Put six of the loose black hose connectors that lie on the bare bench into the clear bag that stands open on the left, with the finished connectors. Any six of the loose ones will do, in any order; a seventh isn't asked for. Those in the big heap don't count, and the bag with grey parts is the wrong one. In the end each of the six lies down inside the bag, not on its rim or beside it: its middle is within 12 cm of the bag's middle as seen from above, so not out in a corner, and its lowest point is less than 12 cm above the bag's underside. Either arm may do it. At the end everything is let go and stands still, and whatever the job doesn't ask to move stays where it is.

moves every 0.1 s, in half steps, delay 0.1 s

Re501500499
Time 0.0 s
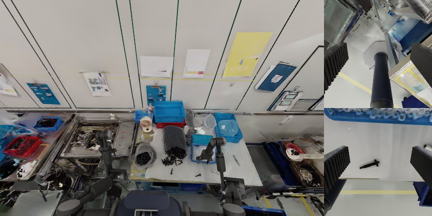C545 R593807373498600494600502495074e617772319 L387793378501600494578503562074e407768334

R501504499500492500500e506500497 L504498504
R503508497500484503500e508502494 L504498504
R504512496500480503500e512502490 L503498503
R503514494500474503500e516502488
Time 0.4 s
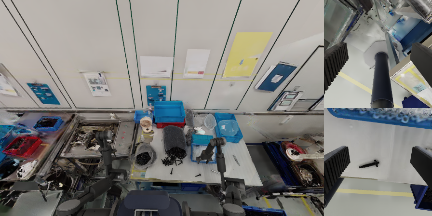C545 R593807373496600495600504504074e618772318 L387793378501600494578503562074e407768334

R504516493500466506500e519502485
R504518490502462507500e522504482
R504520487502458507500e524504479
R502522486500454508500e527502479
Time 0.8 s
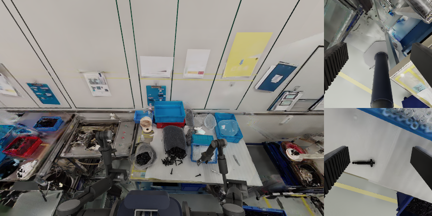C545 R592810371493600495595508531074e621773315 L387793378501600494578503562074e407768334

R502522486502454510500e529500477
R503520481505452510500e530502473
R502520480505448510500e531500472
R500522479503448511500e530498473
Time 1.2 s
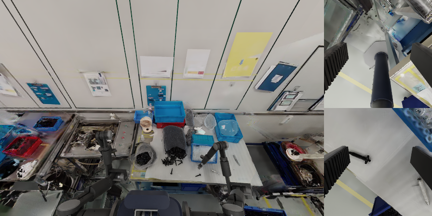C545 R591814369486599495574513565074e627773310 L387793378501600494578503562074e407768334

R499520477505448513500e531498472
R499518477506448511500e531496472
R499518475508450512500e531496472
R499516475508452512500e530496470
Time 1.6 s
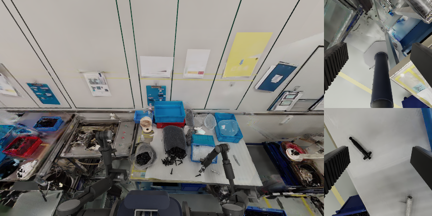C545 R589818364479598493540515591074e633773304 L387793378501600494578503562074e407768334

R499514475508454512500e529494475
R496510478508456512500e527492476
R497510476506460511500e523492478
R498508479508464510500e523492478
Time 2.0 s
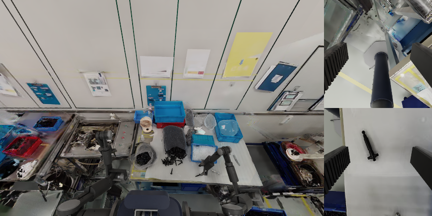C545 R587820360472595492503510599074e639771299 L387793378501600494578503562074e407768334

R499508480508468510500e522494479
R501506482508472510500e517494481
R499506486506476508500e515494484
R499504486503482506500e512494490
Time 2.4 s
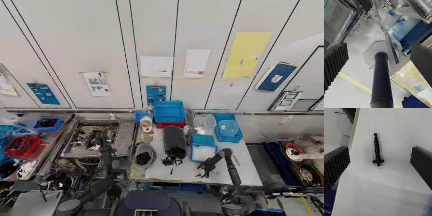C545 R585821356466594490478502597074e643770295 L387793378501600494578503562074e407768334

R501502490502488504500e510496492
R501504496501494501500e505498494
Re503498497
hold
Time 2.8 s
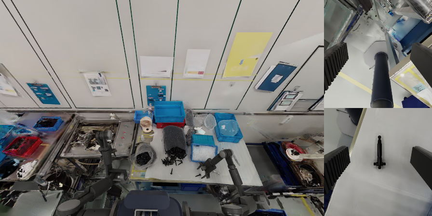C545 R585821355464593489470500596074e644769294 L387793378501600494578503562074e407768334

hold
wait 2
R503504500500500500460
R501508499500498500460
R500508500500498500463
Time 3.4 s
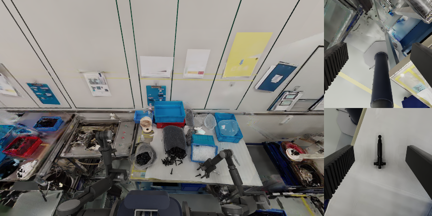C545 R585821354464593489470499595055e644769293 L387793378501600494578503562074e407768334

R499508501500500500482
R499508499
R499506499
R500504500
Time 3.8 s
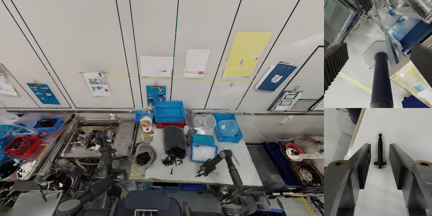C545 R585823354465593489470499595025e644769293 L387793378501600494578503562074e407768334

R500504500e510492498
R500506500e510492498
R503506497
R500504500
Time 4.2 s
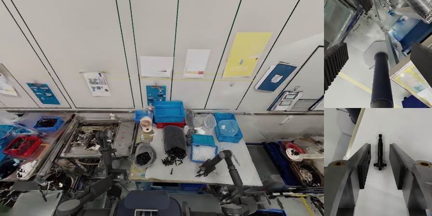C545 R585824354464593489469499595025e645769293 L387793378501600494578503562074e407768334

R500504500
R500506500
R500506500
R500504500
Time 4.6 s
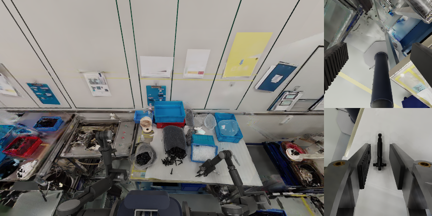C545 R585825354464593489470499595025e645769292 L387793378501600494578503562074e407768334

R500504500
R500506500
Re508492500
Re508490500
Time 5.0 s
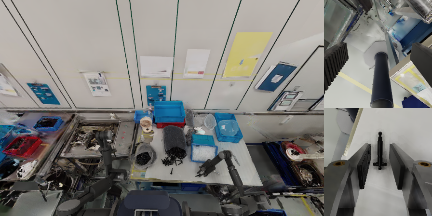C545 R584826354464593489469499595025e645769292 L387793378501600494578503562074e407768334

hold
hold
hold
R501504501
R501506501
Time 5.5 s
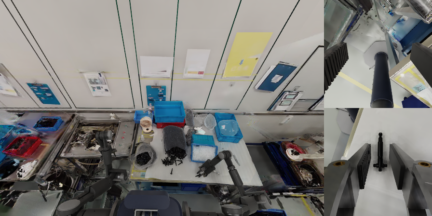C545 R585826354464593489469500595025e646768292 L387793378501600494578503562074e407768334

R500510500
R499514499
R499510499
R500506500
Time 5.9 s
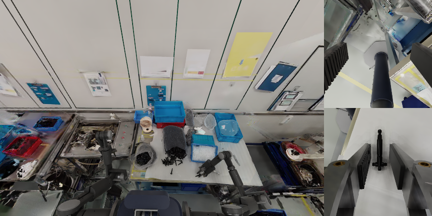C545 R585828355465593489470499595025e646769292 L387793378501600494578503562074e407768334

R500504500500500500474
R500502500500500500474
R499500499500500500485
R499500499500500500494
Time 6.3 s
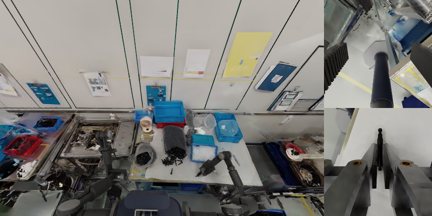C545 R585828355465593489470500595007e646769292 L387793378501600494578503562074e407768334

R500500500500500500494
R500500500500500500494
R497492500
R494484503
R482472508499508501494e502490515
R471462511496516502494e497492521
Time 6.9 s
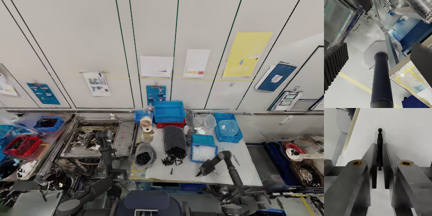C545 R584826355464593489472500596007e645769293 L387793378501600494578503562074e407768334

R457454518494524500494
R442448523492532500494
R435448524492532500494
R430450526493532502494
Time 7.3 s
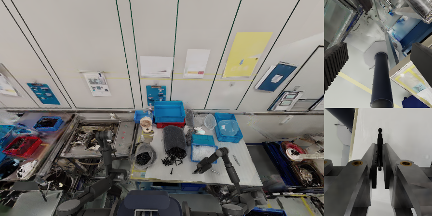C545 R574817358462592491493507599007e641769299 L387793378501600494578503562074e407768334

R428450526493532502494
R429452525493534502494
R428452526493534502494e458498546
R429454525492532500494e456492549
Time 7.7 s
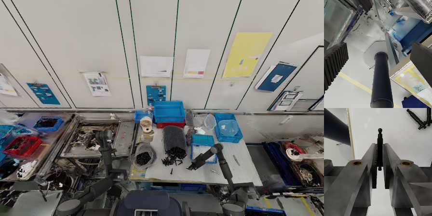C545 R560807363460592495520514597007e631771309 L387793378501600494578503562074e407768334

R432454525492532500494
R429452525493532502494
R427452523493532502494
R425452523493532502494
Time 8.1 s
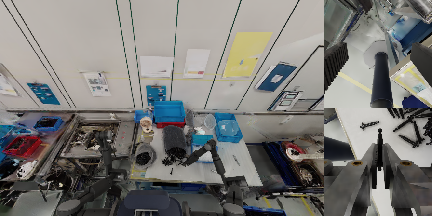C545 R547798368460591499545521587007e620770318 L387793378501600494578503562074e407768334

R436460520493532502494
R447466517493532502494e458486532
R469480510496516502494e483488519
R492492503
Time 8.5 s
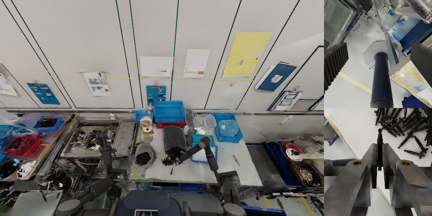C545 R535791372459591503564526572007e610768325 L387793378501600494578503562074e407768334

hold
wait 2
R490502499499502499494e492500503
R463504496497504497494e474496511
R426504489498504496494e450492522
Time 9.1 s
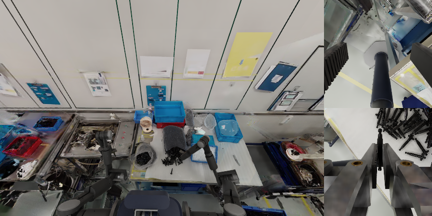C545 R533791372460592503565526571007e607767327 L387793378501600494578503562074e407768334

R396502484500506492494e428484532
R372500478502508489494e408474538
R356498469506506487494e394466539
R351492465513506485494e384456538
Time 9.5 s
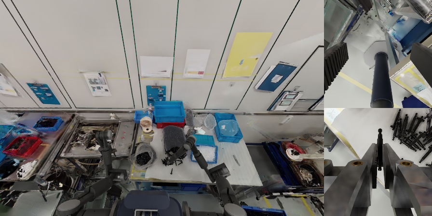C545 R511792368467594506573521565007e592764333 L387793378501600494578503562074e407768334

R354488459522508485494e380446534
R361484460529508486494e382440525
R372478462533504490494e386436518
R387472467538504494494e396436511
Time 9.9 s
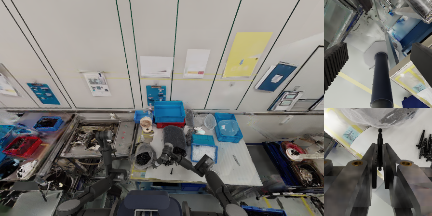C545 R482790361478595524580503560007e569753339 L387793378501600494578503562074e407768334

R404472472538502497494e408440503
R422474475533500500494e425448499
R441478482526500502494e445460496
R464486489516498501494e466476496
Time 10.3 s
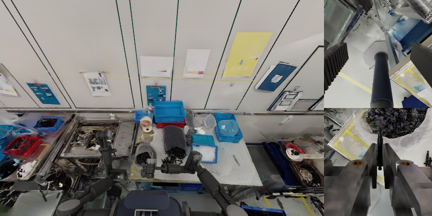C545 R464785357481586548583488555007e552742340 L387793378501600494578503562074e407768334

R486492495506498500494e487492499
R497498497
hold
hold
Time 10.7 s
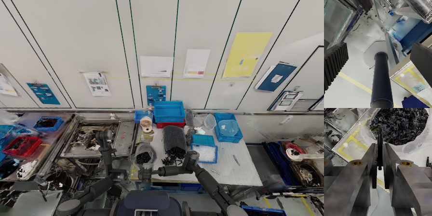C545 R460784356480583552582485555007e548740340 L387793378501600494578503562074e407768334

hold
R495506509e503502500
R477524531500498503494e504506498
R462548560e506512497
R457568583500496500494e503516494
R465582598501496499494e504518493
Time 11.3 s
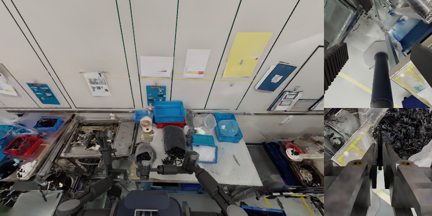C545 R453790365477583552581486557007e548741339 L387793378501600494578503562074e407768334

R475588605504498498494e504518493
R492584598506498497494e504516493
R502570581506498497494e504512496
R505544551e503508497
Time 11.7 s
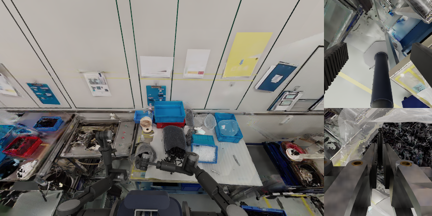C545 R447807386476581554579484559007e549744338 L387793378501600494578503562074e407768334

R508518518e501504499
R503504503
hold
hold
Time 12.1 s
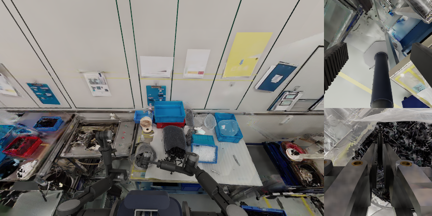C545 R448811390477580555579483559007e549745337 L387793378501600494578503562074e407768334

hold
R497510506
R496522510
R497518506
R497512503
R496512504
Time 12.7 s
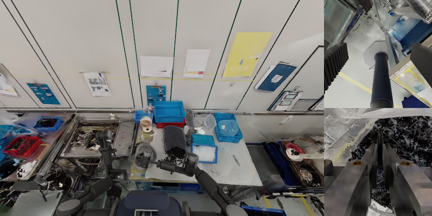C545 R448814392477580555579483559007e549746337 L387793378501600494578503562074e407768334

R497512503
R497510503
R499504501501498499514
R500502500501498499510e498510493
